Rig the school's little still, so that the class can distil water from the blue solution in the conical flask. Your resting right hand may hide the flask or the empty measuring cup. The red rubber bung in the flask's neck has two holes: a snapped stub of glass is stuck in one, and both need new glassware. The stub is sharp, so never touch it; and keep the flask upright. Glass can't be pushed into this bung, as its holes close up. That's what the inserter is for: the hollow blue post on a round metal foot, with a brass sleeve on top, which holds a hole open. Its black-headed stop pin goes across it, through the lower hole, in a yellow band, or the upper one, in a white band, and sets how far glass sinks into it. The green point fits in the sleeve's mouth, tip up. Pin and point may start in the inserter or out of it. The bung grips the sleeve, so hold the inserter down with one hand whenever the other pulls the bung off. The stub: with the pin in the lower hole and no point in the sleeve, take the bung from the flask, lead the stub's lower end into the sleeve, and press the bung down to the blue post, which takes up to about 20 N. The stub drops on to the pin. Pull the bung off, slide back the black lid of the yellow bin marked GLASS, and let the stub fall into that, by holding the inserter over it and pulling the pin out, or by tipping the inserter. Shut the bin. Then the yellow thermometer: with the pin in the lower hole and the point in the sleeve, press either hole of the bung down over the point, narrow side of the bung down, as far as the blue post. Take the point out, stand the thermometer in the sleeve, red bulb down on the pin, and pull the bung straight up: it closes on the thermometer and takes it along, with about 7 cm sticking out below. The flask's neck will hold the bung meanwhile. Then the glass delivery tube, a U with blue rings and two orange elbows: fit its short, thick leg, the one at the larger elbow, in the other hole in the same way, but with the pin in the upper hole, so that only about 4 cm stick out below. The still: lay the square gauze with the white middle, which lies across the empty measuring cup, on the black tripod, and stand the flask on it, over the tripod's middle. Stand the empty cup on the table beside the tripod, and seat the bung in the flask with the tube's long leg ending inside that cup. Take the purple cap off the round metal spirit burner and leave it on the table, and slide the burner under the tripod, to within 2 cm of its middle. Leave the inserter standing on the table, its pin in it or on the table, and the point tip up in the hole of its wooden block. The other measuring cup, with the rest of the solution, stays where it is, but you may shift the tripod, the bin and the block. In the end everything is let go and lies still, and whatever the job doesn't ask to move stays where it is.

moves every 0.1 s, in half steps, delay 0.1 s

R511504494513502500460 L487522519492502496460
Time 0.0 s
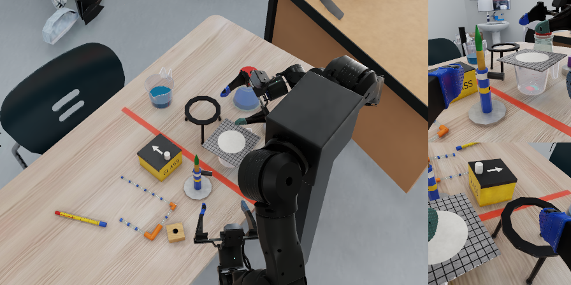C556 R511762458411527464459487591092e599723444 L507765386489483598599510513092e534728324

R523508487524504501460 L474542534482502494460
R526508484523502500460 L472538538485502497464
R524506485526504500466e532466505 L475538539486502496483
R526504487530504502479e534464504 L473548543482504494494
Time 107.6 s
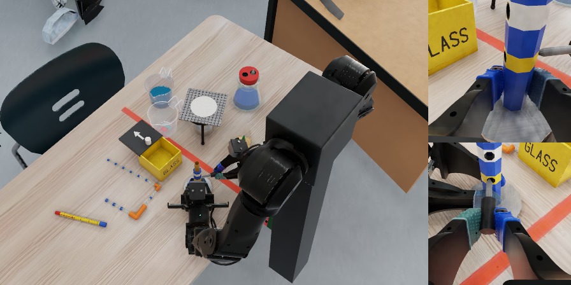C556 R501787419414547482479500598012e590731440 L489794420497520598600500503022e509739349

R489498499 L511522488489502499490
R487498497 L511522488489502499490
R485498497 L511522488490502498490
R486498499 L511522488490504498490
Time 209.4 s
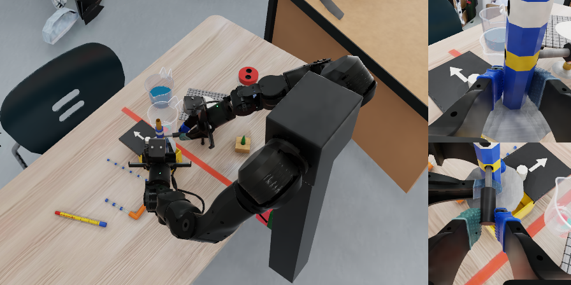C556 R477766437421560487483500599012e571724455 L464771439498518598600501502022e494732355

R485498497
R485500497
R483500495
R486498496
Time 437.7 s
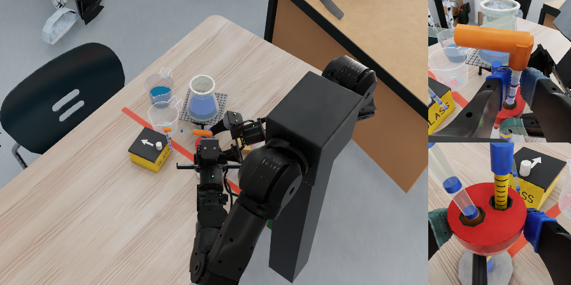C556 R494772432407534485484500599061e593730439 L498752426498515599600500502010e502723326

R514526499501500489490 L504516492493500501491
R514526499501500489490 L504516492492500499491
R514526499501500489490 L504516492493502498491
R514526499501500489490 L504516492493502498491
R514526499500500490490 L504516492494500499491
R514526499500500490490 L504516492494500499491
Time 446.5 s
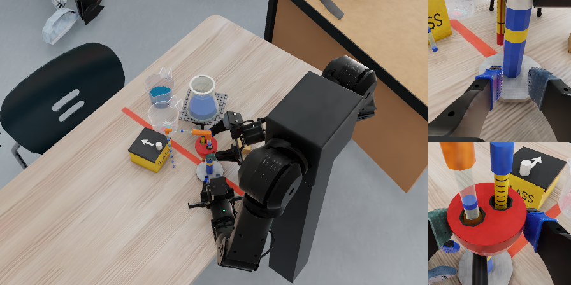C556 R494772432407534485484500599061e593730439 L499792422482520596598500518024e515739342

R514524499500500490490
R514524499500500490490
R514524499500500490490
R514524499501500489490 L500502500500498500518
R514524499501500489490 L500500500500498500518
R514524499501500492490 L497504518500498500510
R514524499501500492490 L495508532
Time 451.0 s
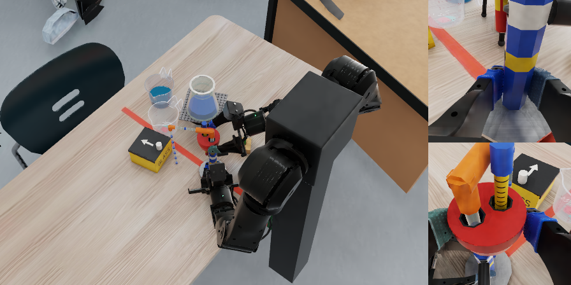C556 R496760432410540485484501599061e597726442 L499794434483520597598499517021e515742354

R490418500499500511490 L492524484490498500490
R491412502500500510490 L492524484490498500490
R494406502500498510490 L492524484489496499490
R493408523502498512490 L490524485489496499490
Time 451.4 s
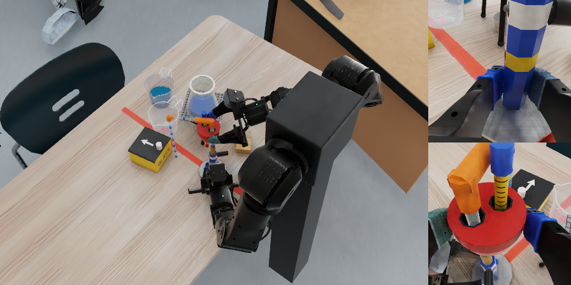C556 R496748432410540483483503598061e598723446 L500794434484519597599499517021e515742354

R491414543502500512490 L492524484489496499490
R489424550504500512490 L492524484489496499490
R489424547504498512490 L492524484489496499490
R491424549505498509490 L492524484489496499490
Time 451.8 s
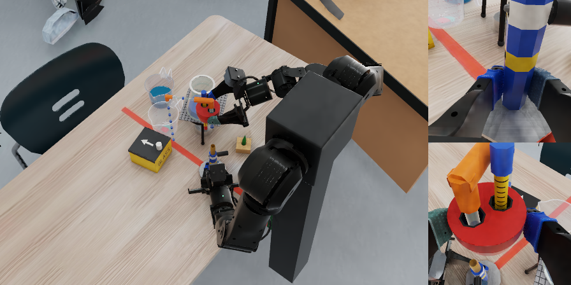C556 R495736440409538482482503598061e598718451 L500794434484519597599499517021e515742354

R492424550505498509490 L492524484489496499490
R492430553503498510490 L492524484489496499490
R492434560503498507490 L492524484489496499490
R491438559503500507490 L492524484489496499490
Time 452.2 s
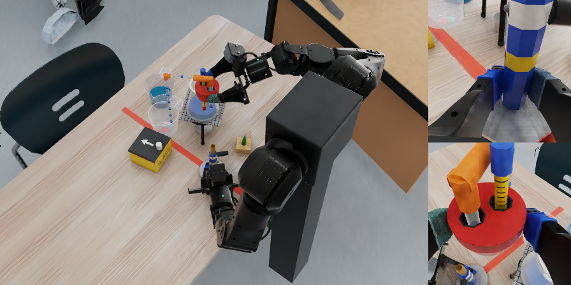C556 R495726449410538479478502598061e597714455 L500794434484519597599499517021e515742354

R492442563503500510490 L492524484489496499490
R492448566502498509490 L492524484489496499490
R491452569503500507490 L492524484489496499490
R493460542502502509490 L492524484489496499490
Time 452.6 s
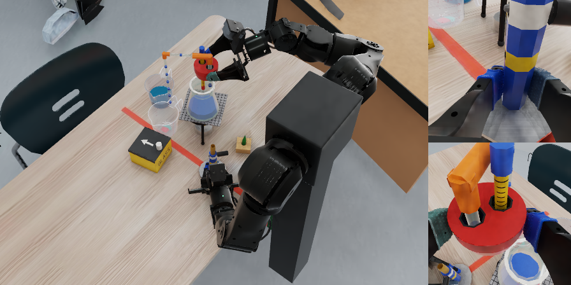C556 R494719461410537478477501597061e595711459 L500794434484519597599499517021e515742354

R495476532501502507490 L492524484489496499490
R495486532501498507490 L492524484489496499490
R493486539501500507490 L492524484489496499490
R493486523499500508490 L492524484489496499490
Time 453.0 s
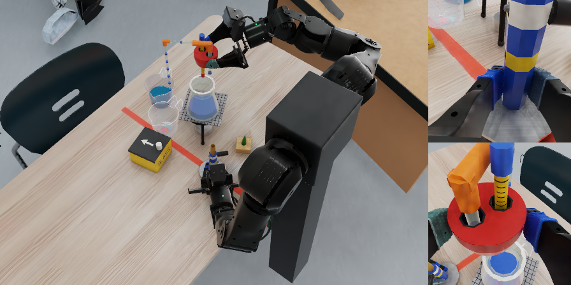C556 R494718469409537479477499597061e593710460 L500794434484519597599499517021e515742354

R493492508499500508490 L492524484489496499490
R493498498499500508490 L492524484489496499490
R493502495498500507490 L492524484489496499490
R496502495497498505490 L492524484489496499490
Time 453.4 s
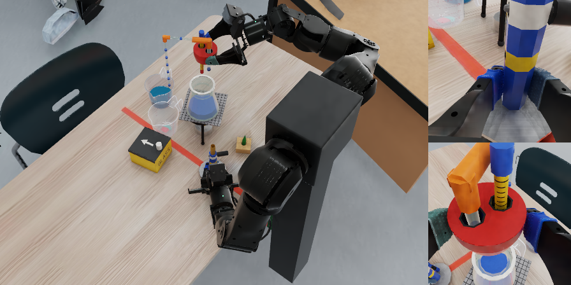C556 R494720470409536480478498597061e592711460 L500794434484519597599499517021e515742354

R495500497498498507490 L492524484489496499490
R495500497498500507490 L492524484489496499490
R495500494498500507490 L492524484489496499490
R493492495498500507490 L492524484489496499490
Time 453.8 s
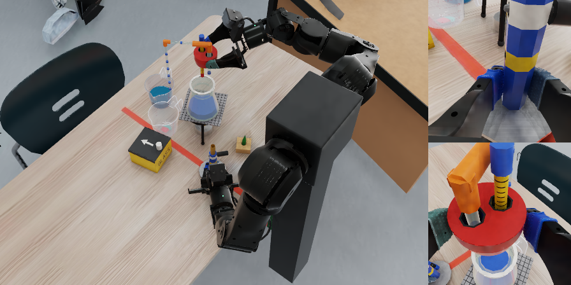C556 R494723470409536479477499597061e592712459 L500794434484519597599499517021e515742354

R493488495498500507490 L492524484489496499490
R495486497498500507490 L492524484489496499490
R495486497498498507490 L492524484489496499490
R495486497498498507490 L492524484489496499490
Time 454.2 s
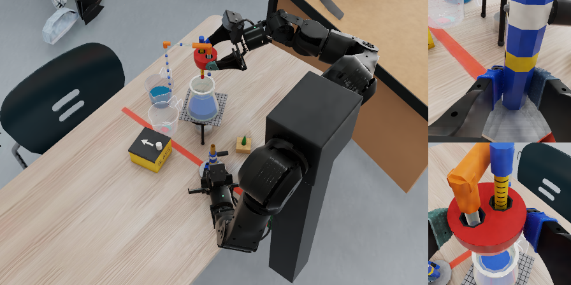C556 R494723470409537479477499597061e592712459 L500794434484519597599499517021e515742354

R495484497498500507490e503492503 L492524484489496499490
R493482495499500508490 L492524484489496499490
R496482498501500507490 L492524484489496499490
R496478498501500507490 L492524484489496499490
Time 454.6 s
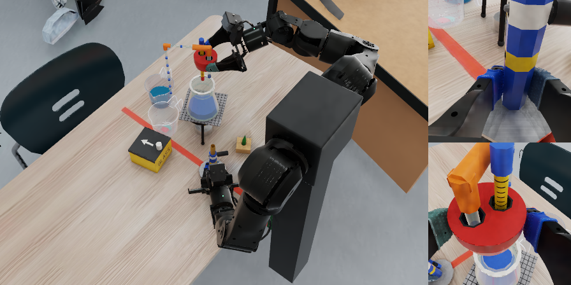C556 R494724469410537478477500597061e592711459 L500794434484519597599499517021e515742354

R496480498501500507490 L492524484489496499490
R495480497501500507490 L492524484489496499490
R495480497499500508490 L492524484489496499490
R495480497501500507490 L492524484489496499490
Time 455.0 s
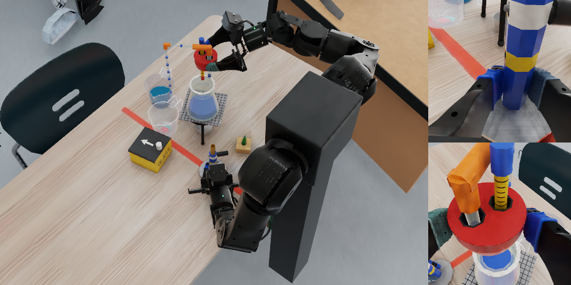C556 R494724470409537479477500597061e593711459 L500794434484519597599499517021e515742354

R495482497501500507490 L492524484489496499490
R495482497501498507490 L492524484489496499490
R496482498501498507490 L492524484489496499490
R496482498499500508490 L492524484489496499490
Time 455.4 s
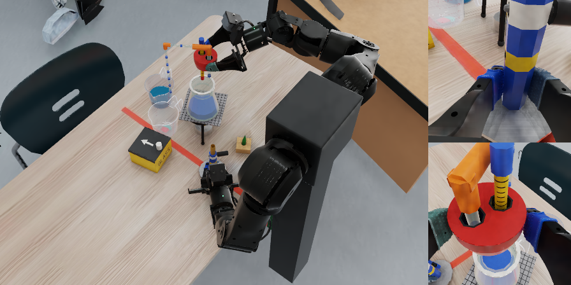C556 R494724469410537478477500597061e593711459 L500794434484519597599499517021e515742354

R494480499499500508490 L492524484489496499490
R494482499499500506490 L492524484489496499490
R496484498499500506490 L492524484489496499490
R494482499499500508490 L492524484489496499490
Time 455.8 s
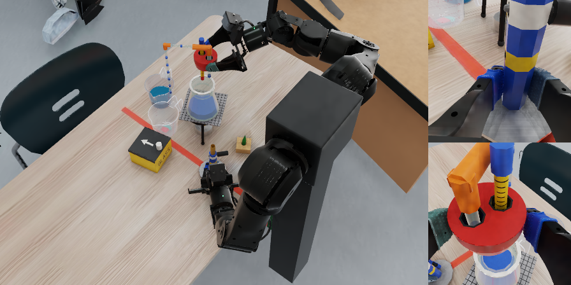C556 R494724469410537478477500597061e593711459 L500794434484519597599499517021e515742354

R494482499499500508490 L492524484489496499490
R496482498499500506490 L492524484489496499490
R496484498499500506490 L492524484489496499490
R496484498501500507490 L492524484489496499490
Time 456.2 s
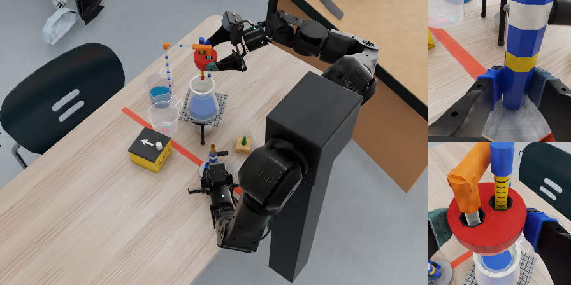C556 R494724469410537478477500597061e592711459 L500794434484519597599499517021e515742354

R494482499501500507490 L492524484489496499490
R496482498499500508490 L492524484489496499490
R495482497498500507490 L492524484489496499490
R496482498498500507490 L492524484489496499490
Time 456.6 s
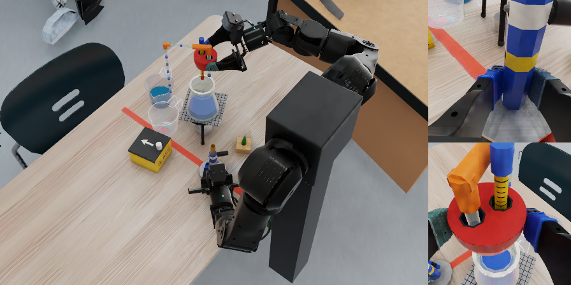C556 R494724469409536478477500597061e592711459 L500794434484519597599499517021e515742354

R496484498499500506490 L492524484489496499490
R496484498501500507490 L492524484489496499490
R490506498501500507490 L497512493494498499521
R485526497500500510490 L501500502501500502521
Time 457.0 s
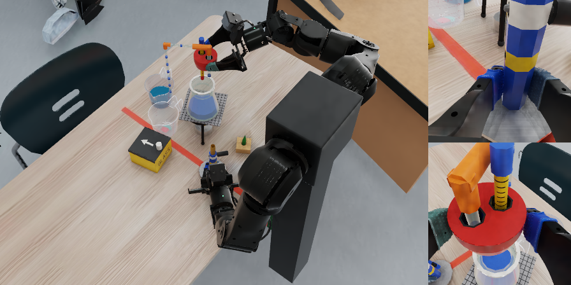C556 R493724470409536480477497597061e592712459 L500795433484520597599499517024e515742354

R488532494496500508490 L498498501503500500517
R494526492497500505490 L497498500
R490504500498500507490 L499490470498496501500
R485492504496498508490e490492510 L500480443497494500500
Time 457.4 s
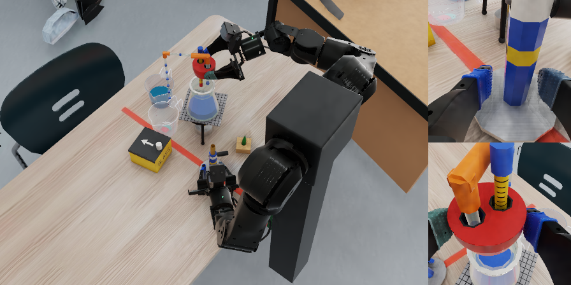C556 R492733470409537479477499597061e591715458 L500793433483519597599500517041e515741351

R482486507499500508490e490488513 L500484430496494498500
R488488504501500507490 L487494420487486497500
R494488502501500507490 L482494424487482497500
R496486501499500508490 L485494427487482497500
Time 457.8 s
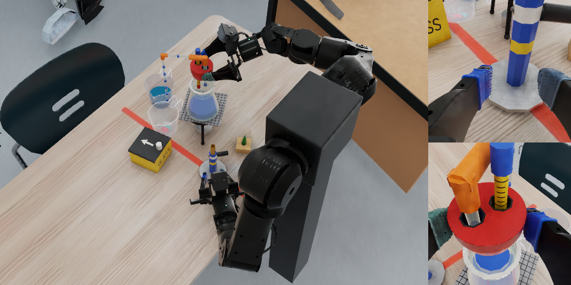C556 R491734471409536479477499597061e590714459 L499790420477523595597499524041e516738340

R493484498499500508490 L488500450490488498500
R495488497498500507490 L490498459493490498500
R495490497498500507490e503486507 L487498462492490499500
R495488497498500507490e502484509 L488498460492490499500
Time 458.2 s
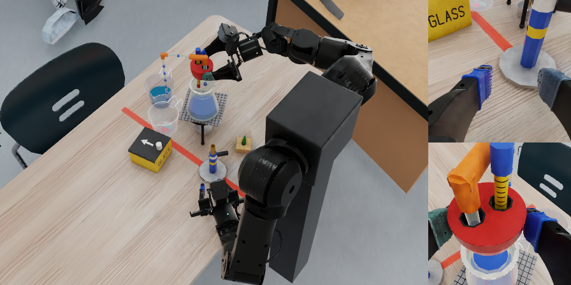C556 R491735470409535478477499597061e590714459 L498789413471528591595498531041e516734332

R497488500 L488498466494492499500
R494480505502500509490 L490500472494494499500
R493480503502500509490 L490500475494494499500
R493480501499500508490 L490500478496494501500
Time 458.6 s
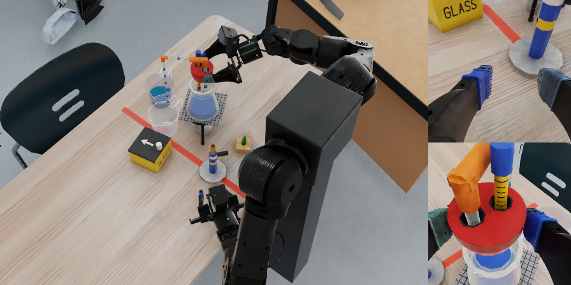C556 R491736470409536478476499597061e590712460 L497788408467531589594498535041e517732329

R494480499499500508490 L490500478496494501500
R494482499499500508490e502486509 L491500479494494499500
R493482498499500508490e502484509 L492500481496494501500
R496482501499502506490 L494502487
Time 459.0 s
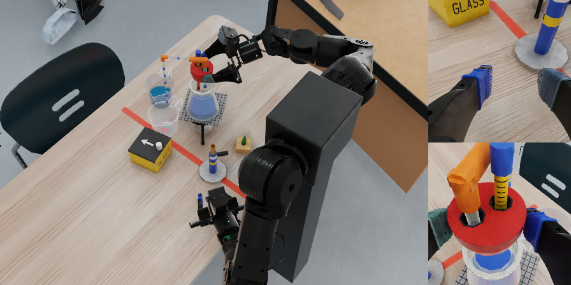C556 R491736470409536478476499597061e591711460 L497788405465533588593499537041e517731327

R494480502501502507490 L494502492
R494478502501500507490 L492502493
R493478498499498508490 L492502493
R493478498499500508490 L493502495
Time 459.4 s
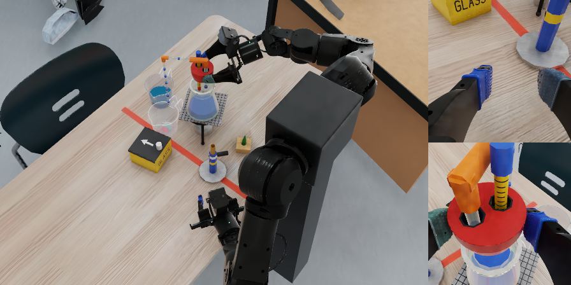C556 R491736470409536478476499597061e591711461 L497788405465533587593499538041e517730327

R493480501499500508490 L493500495
R493480501501500507490 L493500495
R493480498501500507490 L492502493
R494480499501500507490 L492502493
R494480499499500508490 L493502495
R493482498499500508490 L493500495
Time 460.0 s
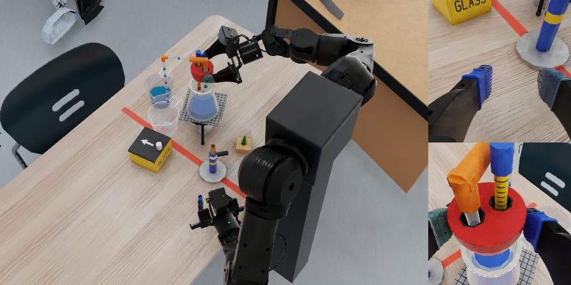C556 R491736470409536478477499597061e591710461 L497788405465533587593499538041e517730327

R494482499501500507490 L493500495
R494482499499500506490 L493502495
R494482499499500506490 L492502493
R493480498499500508490 L492502493
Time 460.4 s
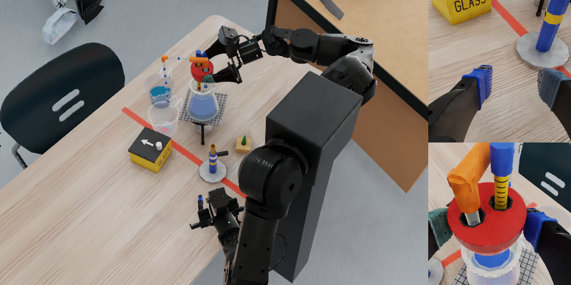C556 R491736470409536478477499597061e591710461 L497788405465533587593499538041e517730327

R493480498499500508490 L493500495
R493480498499500508490 L493500495
R493482498501500507490 L492502493
R493482498501500507490 L492502493
R493482498499500508490 L492502493
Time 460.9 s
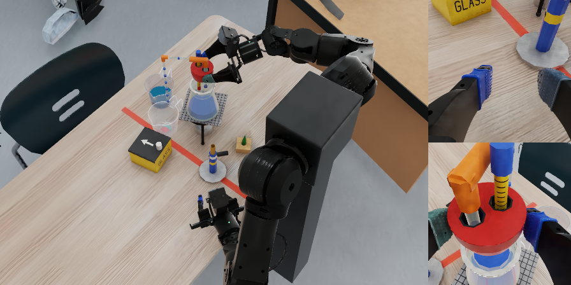C556 R491736470409536479477499597061e591710461 L497788405465533587593499538041e517730327

R493480498499500508490 L493500495
R495482497498500507490 L493500495
R495482497498500507490 L495502494
R495482497499500506490 L496502495
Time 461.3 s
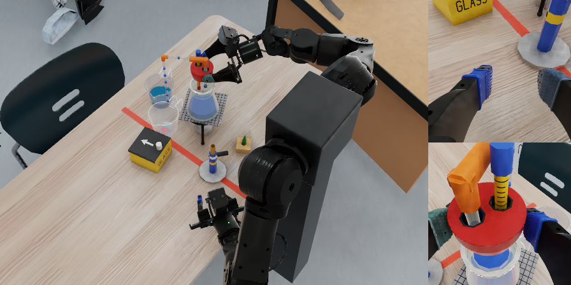C556 R491736470409536479477499597061e591710461 L496788405464533587592499538041e517730327

R495482497499498506490 L496502495
R493482498501498507490 L496500495
R494482499499500508490 L496500495
R493480501499500508490 L496502495
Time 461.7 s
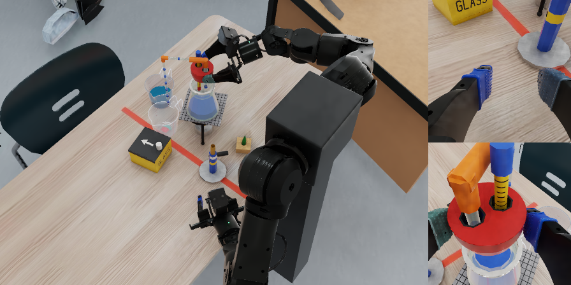C556 R491736470409536478476499597061e591710461 L496788405464533587593499538041e517730326

R494482499499500508490 L495502497
R494482499499500508490 L495502497
R493482498498500507490 L496500498
R493482498499500506490 L496500498
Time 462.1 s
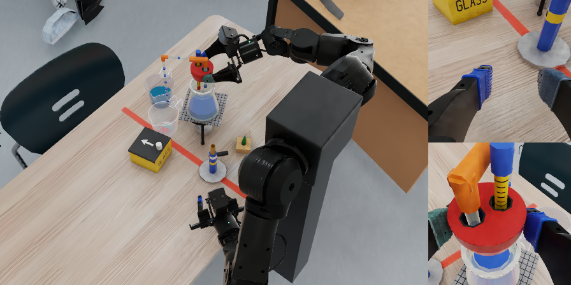C556 R491736470409535478476499597061e591710461 L496788405464533587593499538041e517730326

R494484499499500506490 L495500497
R494482499499500508490 L495500497
R494480499499500508490 L495502497
R493482498501500507490 L495502497
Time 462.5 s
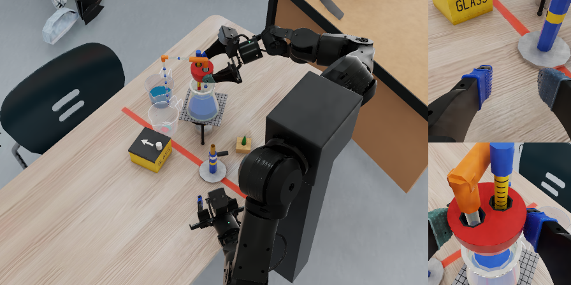C556 R491736470409536478476499597061e591710461 L496788405464533587592499538041e517730326

R493482498499500506490 L496500498
R494482499499500506490 L496500498
R493480498499500508490 L496500498
R493480498499500508490 L495500497
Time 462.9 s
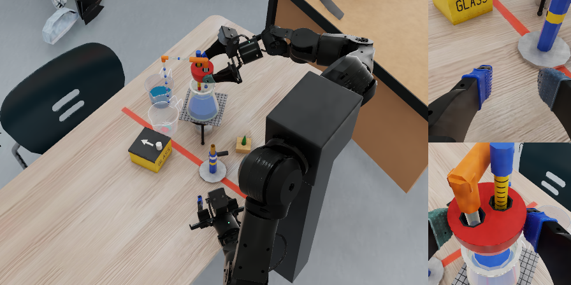C556 R491736470409536478476499597061e591710461 L496788405464533587592499538041e517730326

R493480498499500508490 L495500497
R493482498499500508490 L495500497
R493482498499500508490 L495502497
R494482499499500508490 L495500497
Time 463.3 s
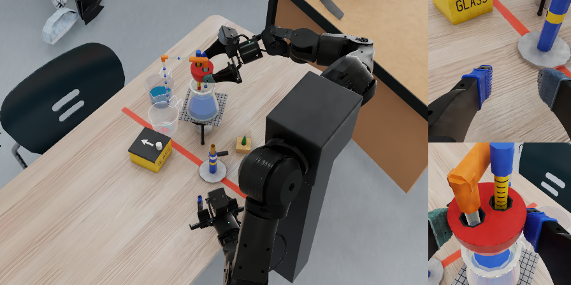C556 R491736470409536478476499597061e591710461 L496788404464533587592499538041e517730326

R494482499499500506490 L497500497
R494484499499500506490 L497502497
R494482499499500508490
R493480498499500508490
